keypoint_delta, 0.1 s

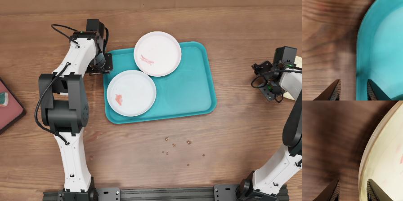R 439 902 348, 34 93 14, 81 -37 45, 29. L -206 896 428, -4 100 7, 99 3 11, 28. Camera 923, -2 94 33, 100 2 0

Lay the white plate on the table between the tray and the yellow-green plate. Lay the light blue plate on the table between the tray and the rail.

R493457494497501518505494517 L501475493515496512506501513
